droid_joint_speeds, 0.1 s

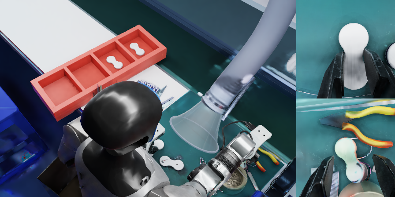R joints -55 1 -21 29 2 75 -12, 394 -142 51, 48 -6 -88, -12 -99 0, 48. L joints 4 23 -18 -37 -60 65 54, 202 104 14, 55 -5 -83, -9 -100 0, 21. Camera -162 -245 989, 41 42 -81, 72 -70 0

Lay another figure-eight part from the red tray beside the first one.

[0.00, 0.00, 0.00, 0.00, 0.00, 0.00, 0.00, 0.41, 0.00, 0.00, 0.00, 0.00, 0.00, 0.00, 0.00, 0.84]
